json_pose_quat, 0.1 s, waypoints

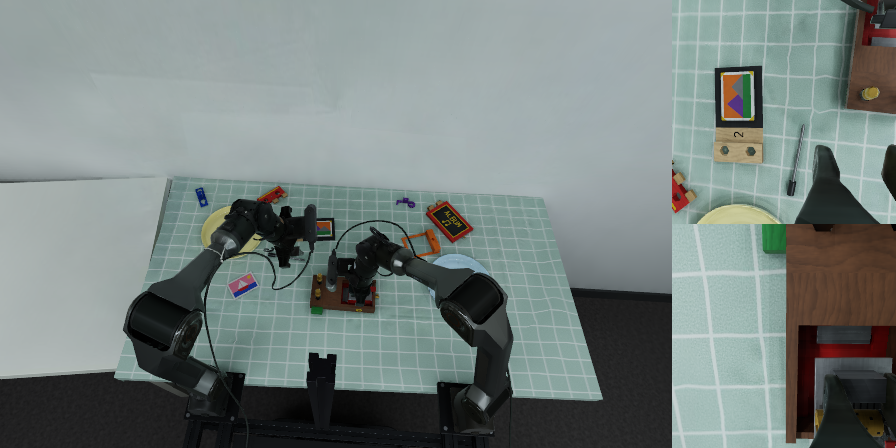R 262 -24 58, 0 12 -99, 100 -2 -1, 26. L 315 125 183, 22 -33 -92, -97 -7 -21, 36. Camera -141 30 1025, 53 1 -85, 6 -100 3
{"right": {"position": [0.262, -0.024, 0.058], "rotation": [0.045, -0.713, -0.698, -0.041], "gripper": 0.026}, "left": {"position": [0.315, 0.125, 0.183], "rotation": [0.042, 0.702, -0.682, 0.200], "gripper": 0.036}}

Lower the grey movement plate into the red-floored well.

{"right": {"position": [0.262, -0.025, 0.050], "rotation": [0.046, -0.714, -0.698, -0.041], "gripper": 0.014}, "left": {"position": [0.314, 0.125, 0.183], "rotation": [0.044, 0.701, -0.683, 0.200], "gripper": 0.035}}
